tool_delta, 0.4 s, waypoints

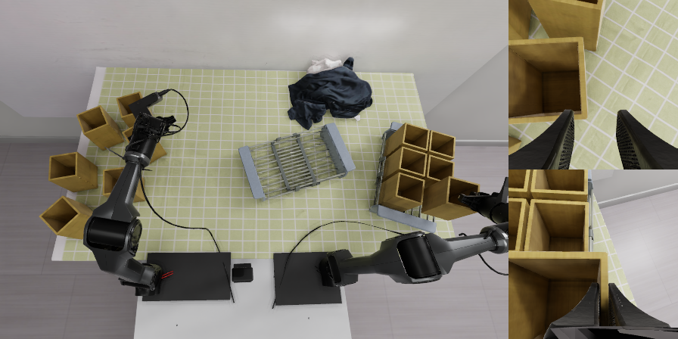R 669 741 200, 26 79 55, 95 -9 -31, 6. L -291 789 423, -26 87 42, 85 -1 53, 29. Camera 982, 4 94 35, 100 -4 0

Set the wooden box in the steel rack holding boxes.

R495495519506499504494 L505493518504499496501
